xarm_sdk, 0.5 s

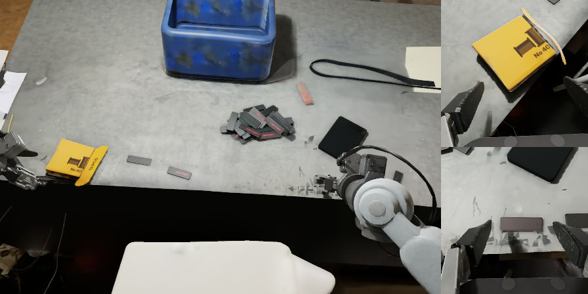R 577 -327 37, 57 -7 -82, -13 -99 0, 76. L 611 388 57, 38 -44 -82, -76 -65 0, 91. Camera 145 1 850, 55 -5 -83, -3 -100 4
right.set_servo_cartesian([576.6, -326.7, 36.6, -179.8, -34.9, -7.6])
right.set_gripper_position(647)
left.set_servo_cartesian([610.8, 387.7, 57.0, -179.8, -35.4, -49.8])
left.set_gripper_position(770)

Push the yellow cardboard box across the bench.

right.set_servo_cartesian([578.8, -325.7, 37.5, -180.1, -34.8, -7.5])
right.set_gripper_position(646)
left.set_servo_cartesian([613.6, 388.8, 56.2, -180.0, -35.3, -50.1])
left.set_gripper_position(762)
